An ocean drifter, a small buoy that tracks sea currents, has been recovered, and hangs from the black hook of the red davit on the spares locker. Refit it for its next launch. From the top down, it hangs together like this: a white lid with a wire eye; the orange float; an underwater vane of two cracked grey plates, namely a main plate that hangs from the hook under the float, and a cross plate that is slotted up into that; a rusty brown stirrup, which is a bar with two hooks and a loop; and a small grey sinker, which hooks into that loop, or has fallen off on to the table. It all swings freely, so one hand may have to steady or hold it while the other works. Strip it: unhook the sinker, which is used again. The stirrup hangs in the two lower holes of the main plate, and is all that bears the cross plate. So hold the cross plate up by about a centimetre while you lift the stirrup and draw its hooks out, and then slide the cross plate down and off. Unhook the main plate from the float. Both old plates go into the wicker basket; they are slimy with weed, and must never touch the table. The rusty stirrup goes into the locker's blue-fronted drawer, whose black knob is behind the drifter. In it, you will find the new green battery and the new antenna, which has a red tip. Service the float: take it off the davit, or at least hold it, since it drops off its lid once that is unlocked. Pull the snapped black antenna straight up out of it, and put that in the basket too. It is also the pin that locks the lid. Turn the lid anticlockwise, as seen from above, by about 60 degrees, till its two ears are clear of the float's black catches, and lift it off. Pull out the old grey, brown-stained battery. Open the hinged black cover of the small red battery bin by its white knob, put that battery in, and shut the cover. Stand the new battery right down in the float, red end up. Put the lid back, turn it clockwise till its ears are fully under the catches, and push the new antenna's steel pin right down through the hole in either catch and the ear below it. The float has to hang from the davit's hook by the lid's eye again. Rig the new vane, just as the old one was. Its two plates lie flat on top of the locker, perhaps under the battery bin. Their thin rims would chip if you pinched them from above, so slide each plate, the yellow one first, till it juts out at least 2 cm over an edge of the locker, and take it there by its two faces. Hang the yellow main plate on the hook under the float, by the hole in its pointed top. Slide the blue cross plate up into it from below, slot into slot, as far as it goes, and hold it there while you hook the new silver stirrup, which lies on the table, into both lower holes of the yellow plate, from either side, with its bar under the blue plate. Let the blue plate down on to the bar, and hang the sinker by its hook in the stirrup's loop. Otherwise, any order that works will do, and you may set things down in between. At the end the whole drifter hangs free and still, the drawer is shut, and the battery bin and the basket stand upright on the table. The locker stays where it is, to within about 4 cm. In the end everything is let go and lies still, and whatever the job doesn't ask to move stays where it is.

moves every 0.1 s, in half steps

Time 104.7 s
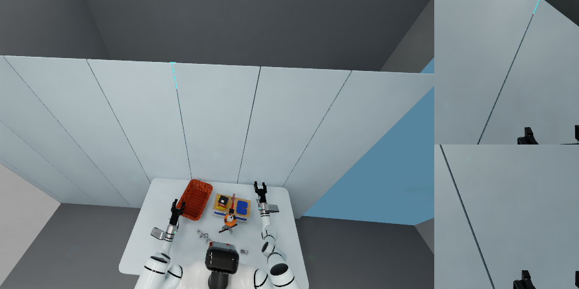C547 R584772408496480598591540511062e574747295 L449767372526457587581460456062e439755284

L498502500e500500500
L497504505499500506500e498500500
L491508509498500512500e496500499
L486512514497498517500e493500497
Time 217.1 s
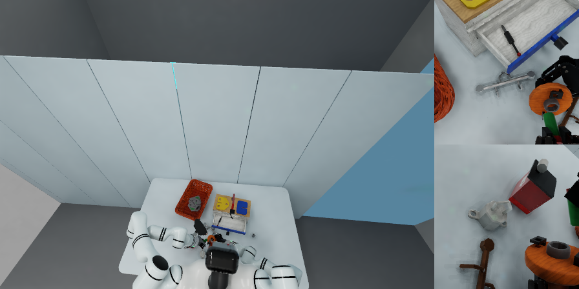C547 R503827330445574540491448585030e591751266 L487811321528595515561495421016e413716317

L511508482482516525490
L508506489488510516490
L510504498495506507490
L509508503497504505490
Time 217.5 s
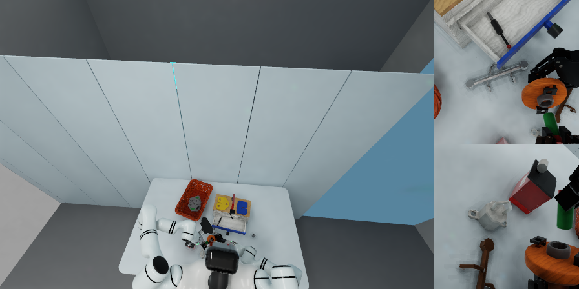C547 R503827330445574540491448585030e591751266 L489812319519598507556495417016e423714324

L511508502497502505490
L512508502497502505490
L511508502
L508504501e510512500
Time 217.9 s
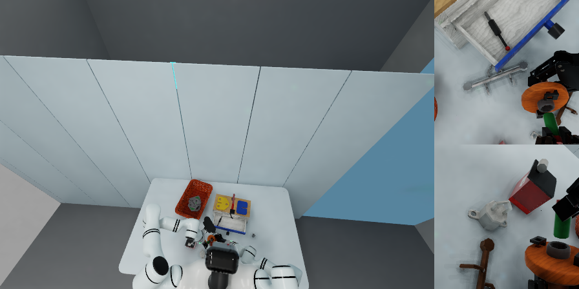C547 R503827330445574540491448585030e591751266 L491814320516599505555495417016e427715325

L504502499
hold
hold
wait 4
L502502502498502502490
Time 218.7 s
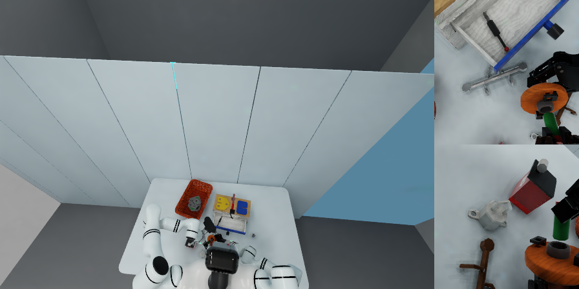C547 R503827330445574540491448585030e591751266 L491814320516599504555495416016e428716325

L505504503496504503490
L509504505
L511506504
L511506502
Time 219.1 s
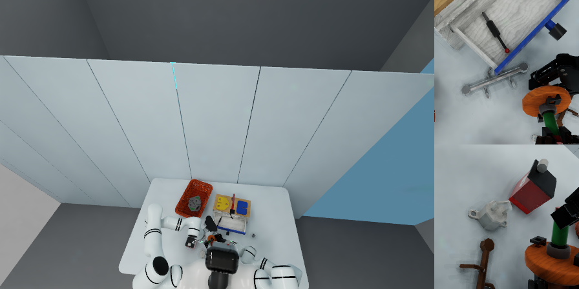C547 R503827330445574540491448585030e591751266 L492815321515599503554494416016e430716326

L511506502
L511506504
L509506505
L509506505
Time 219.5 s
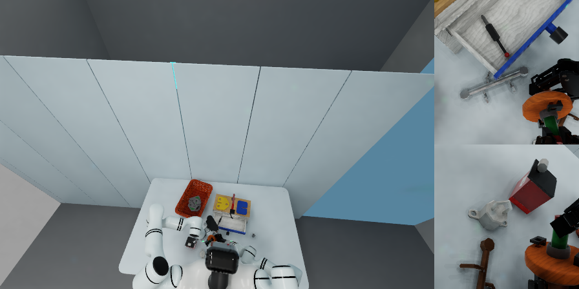C547 R503828329446574540491448585030e591751266 L494816322515599503554494416016e431717326

L509506505
L509506503
L509506505
L511506504
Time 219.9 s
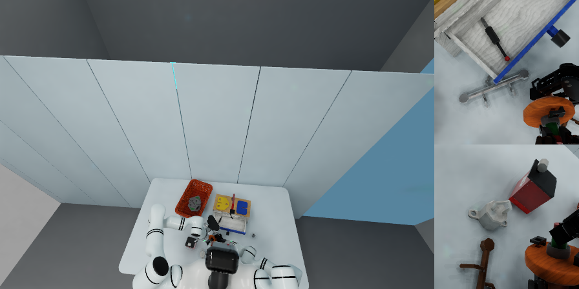C547 R503828329446574540491448585030e591751266 L495818323515599503554494416016e432718326

L509506505
L506502501
L502500500
hold
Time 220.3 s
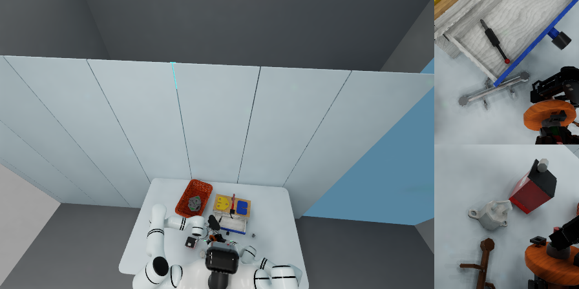C547 R503828329446574540491448585030e591751266 L496818323515599503554494416016e434718326

hold
L502500500500500500514
L502500500500500500513
L500500500500500500511
hold
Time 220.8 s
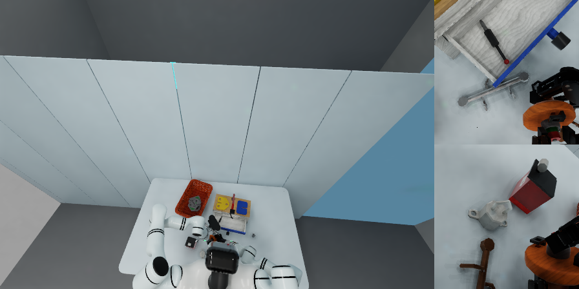C547 R503828330446574540491448585030e591751266 L496818323515599503553494416027e433718326

hold
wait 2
L487470494
L472440486
L464448479499488506523
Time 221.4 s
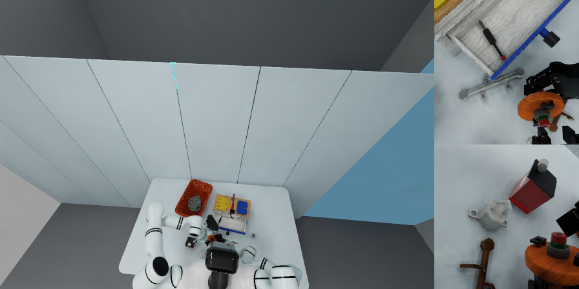C547 R503828330446574540491448585030e591751266 L493811321515599502555494417031e431715327

L463472473498474512523
L470482462496474515514
L471484460496474513500
L476494463496476513500
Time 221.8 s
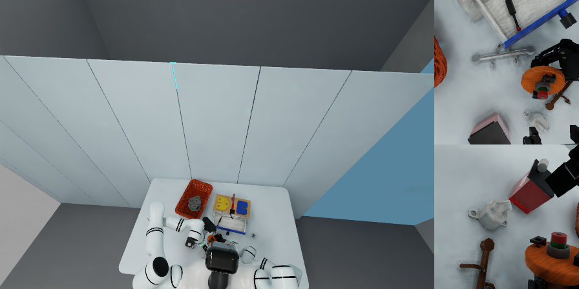C547 R503828330446574540491448585030e591751266 L486808314504600502572498431049e433714327

L478504465496478513500
L492518475497488507500
L500526486
L503526495
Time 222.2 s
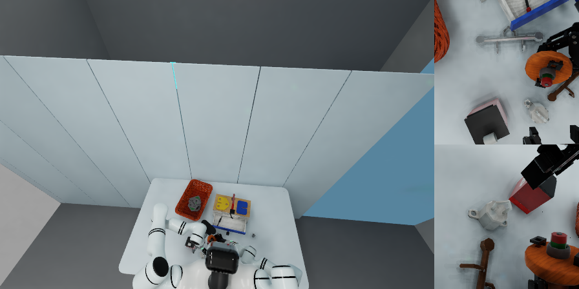C547 R503828330446574540491448585030e591751266 L484811310500600501577500436049e436718327

L503522495
L501518496
L501516494
L501514496
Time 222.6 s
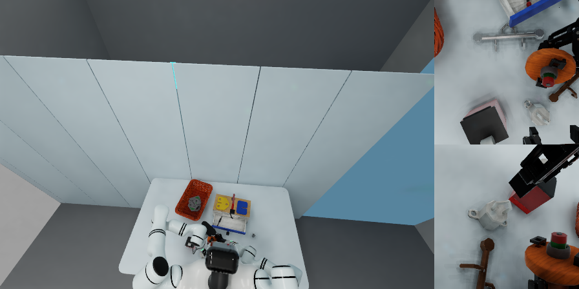C547 R503828330446574540491448585030e591751266 L484814310500600501577500436049e436720326

L503514495
L503514495
L501512496
L502506498
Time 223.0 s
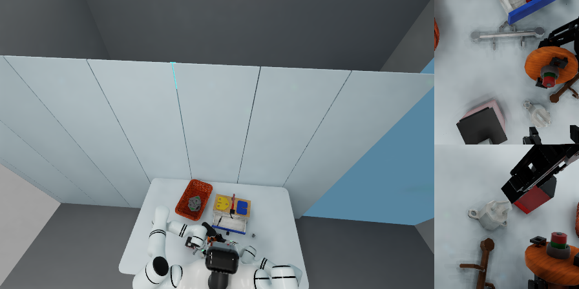C547 R503828330446574540491448585030e591751266 L485817309500600501577500436049e436722325

hold
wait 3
L500530500
L500554502500496500500
L502556498
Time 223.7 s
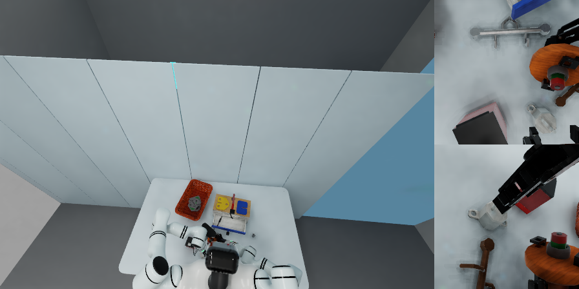C547 R503828330446574540491448585030e591751266 L485824310500600501578501437049e436725323

L505544495
L503536495e494536475
L502530498e492536473
L499524496498496500500
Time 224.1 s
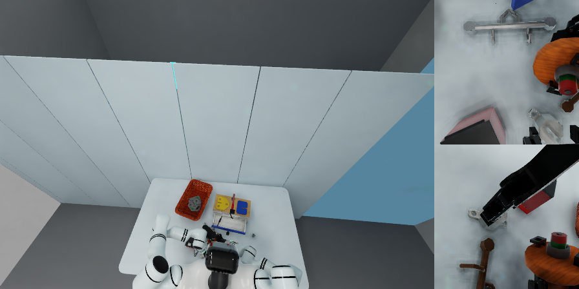C547 R503828330446574540491448585030e591751266 L485831310500600501578500438049e436731319

L499514496
L502512498
L500512498e495520483
L500512500e495522479
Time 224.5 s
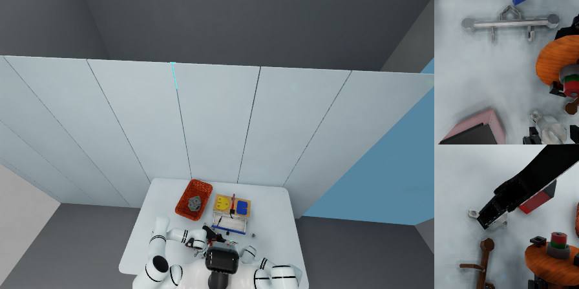C547 R503828330446574540491448585030e591751266 L485833310500600500578500438049e436733317

L499514496
L500514498
L502512498
L502506498500500500460
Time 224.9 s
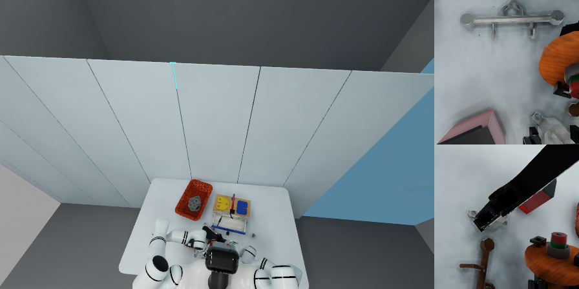C547 R503828330446574540491448585030e591751266 L485836310500600500579500438043e435736315

L502502498500500500460e496508490
L500500500500500500463e497508492
L498500498500500500466
L498500498500500500466
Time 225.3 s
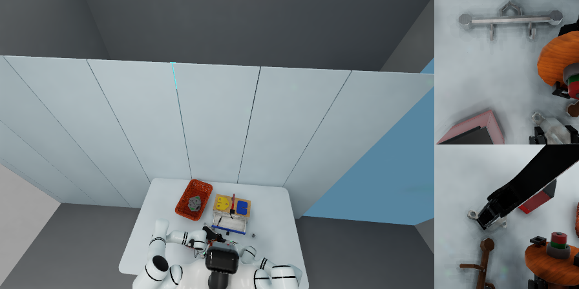C547 R503828330446574540491448585030e591751266 L485836309500600500579500438035e435736314

L498500500500500500466
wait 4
L500468500501500496490
L500434502505500491490
L497446509513500482490
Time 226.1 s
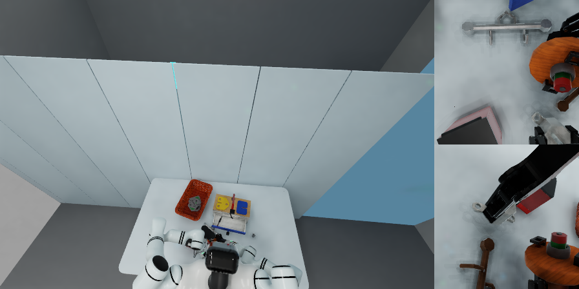C547 R503828330446574540491448585030e591751266 L486828309506600503578497438035e430734314

L492472513518500475490
L489482510518498471490
L494480511519498469490e400500417
L491482507519498469490e403498398
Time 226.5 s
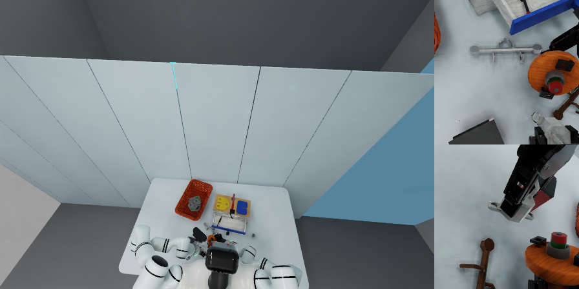C547 R503828330446574540491448585030e591751266 L486823312527595517576489436035e412732303

L490482504517496469490
L491482506518498471490
L491480506518500471490
L490482504518500471490e451474384
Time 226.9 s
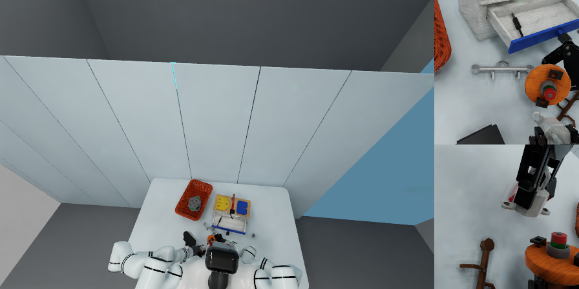C547 R503828330446574540491448585030e591751266 L486819314547583529573481434035e398728283

L489484506518498471490e467480382
L490484502515496469490
L492482501517500469490
L498480502517500469490
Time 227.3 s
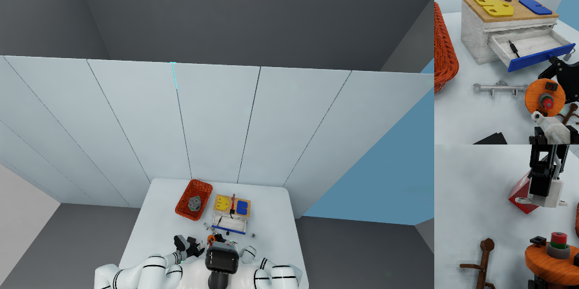C547 R503828330446574540491448585030e591751266 L484815316563567539568475432035e395726263

L505478505517500469490
L517486507509500480490
L522496509501498494490
L524496512
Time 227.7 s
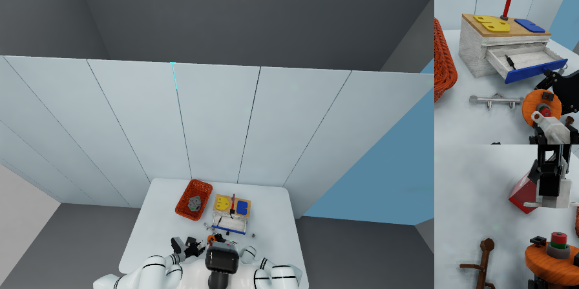C547 R503828330446574540491448585030e591751266 L486814317569558543566472431035e398728256

L518496511
L516496510
L516496510
L518496509
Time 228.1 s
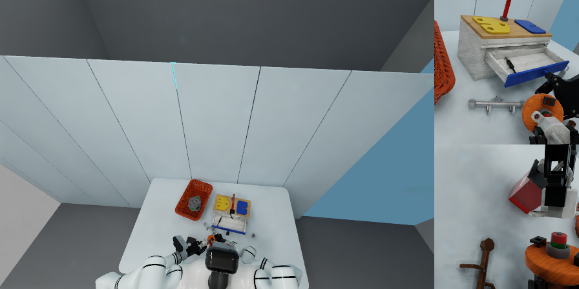C547 R503828330446574540491448585030e591751266 L488813319569558543566472431035e398730258

L518498509
L513496506
L507496503
L504498501
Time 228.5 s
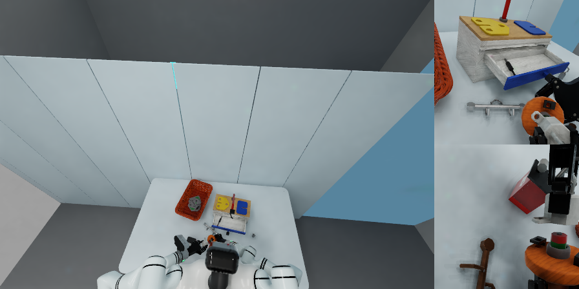C547 R503828330446574540491448585030e591751266 L489813320570558543566472431035e399731259

L504498501
L504498501
L504498501
L504498499
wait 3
L504502501499500496490
L507506503499500492490
L507508507
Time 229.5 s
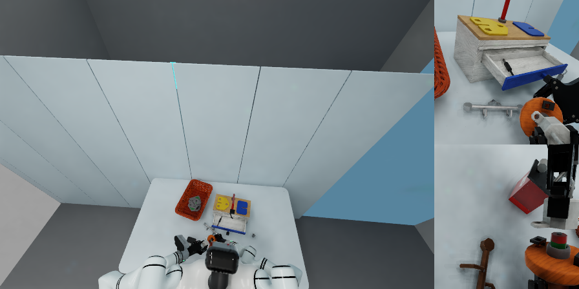C547 R503828330446574540491448585030e591751266 L491814320571556542565469431035e400732259

L509506507
L509504507
L507508505
L507508505
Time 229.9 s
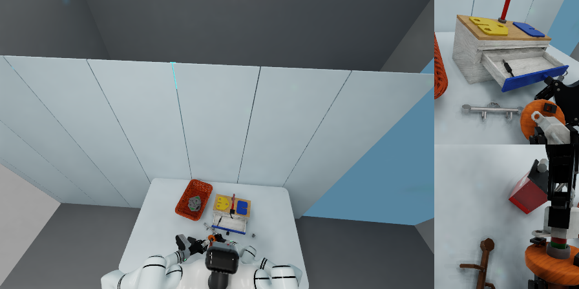C547 R503828330446574540491448585030e591751266 L492815321572555543565469431035e401734260

L507508505
L507508507
L507508507
L507506505
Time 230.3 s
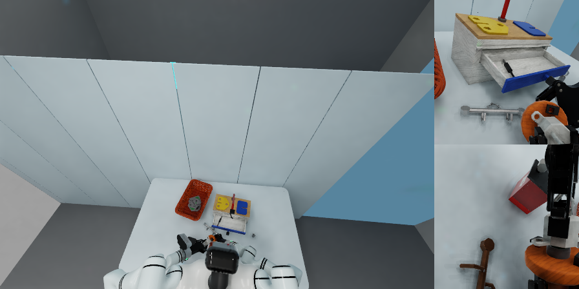C547 R503828330446574540491448585030e591751266 L494816322572555543565469431035e402735261

L507508505
L507510505
L505508505
L507506505
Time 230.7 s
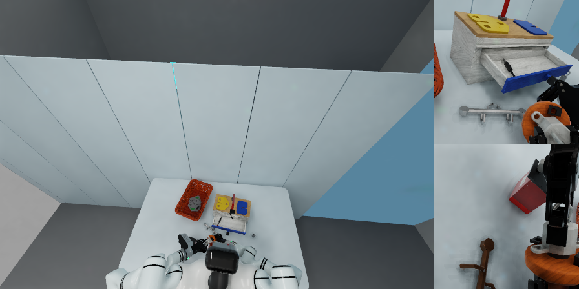C547 R503828330446574540491448585030e591751266 L495818323572555543565469431035e403736262

L507508507
L507508505
L505504503
hold
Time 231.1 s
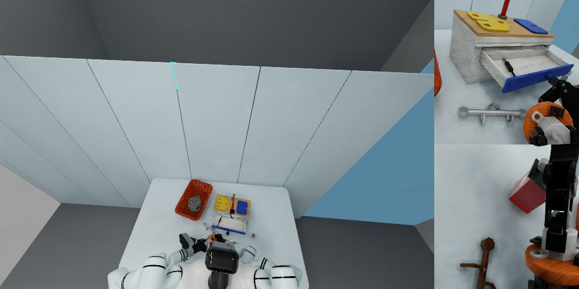C547 R504828330446574540491448585030e591751266 L496819323572555543565469431035e404738262

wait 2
L500500500529522518490
L500500500558544535490
L498500500569552542490
L498500500569552540490
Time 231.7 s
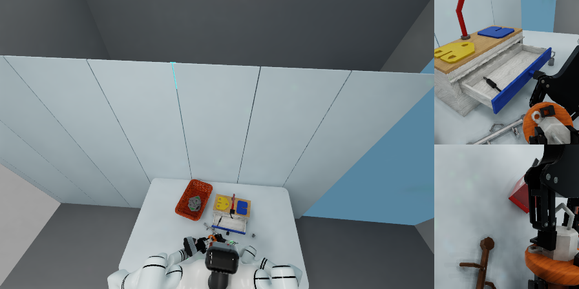C547 R504828330446574540491448585030e591751266 L497819324572555543541516410035e405738261

L500500500567552540490
L500502500567552542490
L500500500538530524514
L498500500509506505514
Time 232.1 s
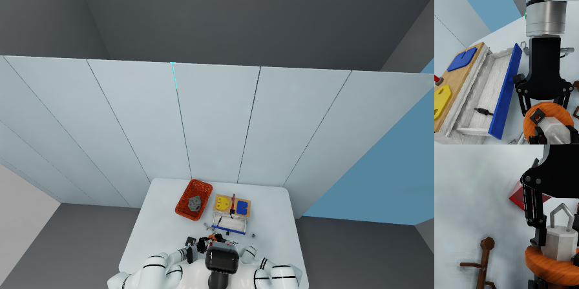C547 R503827329445574540491448585030e591751266 L497819324572555543509553416040e406739259

L498500500502500500512
R504502501
R504502501
R504502501
